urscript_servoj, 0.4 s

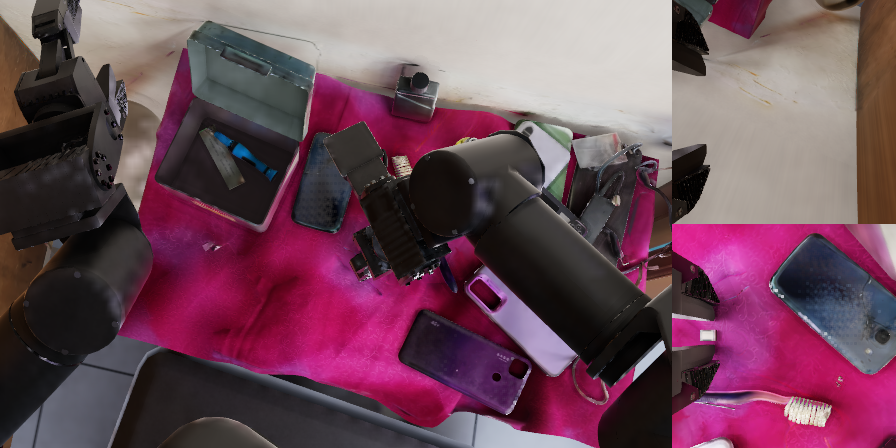R joints -55 -11 82 -69 -98 69 -43, 335 -15 14, 0 0 -100, 71 -71 0, 22. L joints 10 23 -17 -134 86 -60 70, 417 339 262, 68 31 -67, 51 45 73, 62. Camera 200 9 1060, 14 5 -99, 32 -95 0
servoj([-0.9522, -0.1942, 1.4390, -1.2003, -1.7158, 1.1995, -0.7583]) # right
rq_move(186) # right
servoj([0.1739, 0.3946, -0.2907, -2.3436, 1.5022, -1.0464, 1.2212]) # left
rq_move(64) # left

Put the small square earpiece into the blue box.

servoj([-0.9478, -0.1981, 1.4358, -1.2133, -1.7225, 1.1958, -0.7751]) # right
rq_move(255) # right
